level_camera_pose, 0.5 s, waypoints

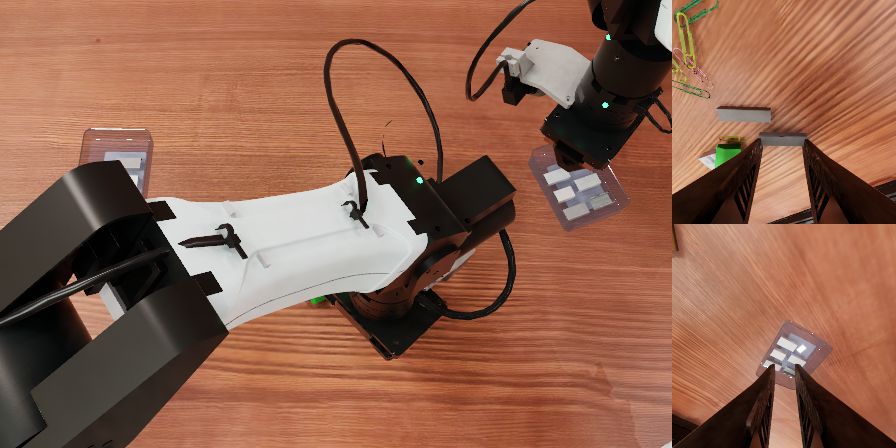R 246 636 339, 1 100 -2, 64 1 77, 23. L 45 683 182, -2 100 -1, 69 1 -73, 45. Camera 701, 1 92 38, 100 -1 0
R562659335501600498564501577023 L511671296498600499569501427045

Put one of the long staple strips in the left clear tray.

R561657336500600499573501568023 L511671295498600499568500427041
